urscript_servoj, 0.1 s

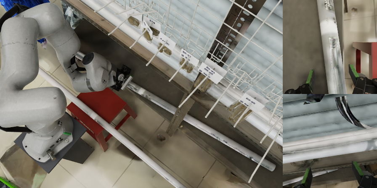R joints -7 -70 -43 -172 -12 157 -32, 348 -547 682, 83 0 -55, -1 -100 -2, 88. L joints 48 83 -25 -126 11 205 123, 426 312 28, 30 -39 -87, -95 -11 -28, 77. Camera 58 -85 1443, 24 20 -95, 63 -78 0
servoj([-0.1254, -1.2265, -0.7423, -2.9985, -0.2074, 2.7336, -0.5500]) # right
rq_move(0) # right
servoj([0.8448, 1.4493, -0.4375, -2.2065, 0.1911, 3.5799, 2.1405]) # left
rq_move(31) # left

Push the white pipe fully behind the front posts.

servoj([0.8720, 1.3780, -0.3851, -2.2326, 0.1816, 3.5717, 2.1518]) # left
rq_move(33) # left
